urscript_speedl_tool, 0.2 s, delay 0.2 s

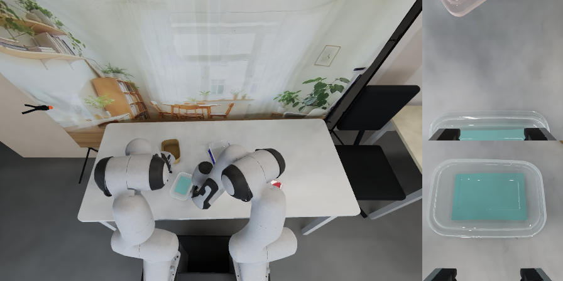R -96 1181 496, -22 97 9, 35 -1 94, 48. L -263 1180 557, 24 97 -7, 35 -2 94, 47. Camera 1255, -1 82 57, 100 1 0

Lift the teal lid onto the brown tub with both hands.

speedl(in_tool([-0.013, 0.001, 0.057, 0.00, 0.00, 0.00]), a=5) # right
rq_move(91) # right
speedl(in_tool([0.016, 0.000, 0.056, 0.00, 0.00, 0.00]), a=5) # left
rq_move(98) # left
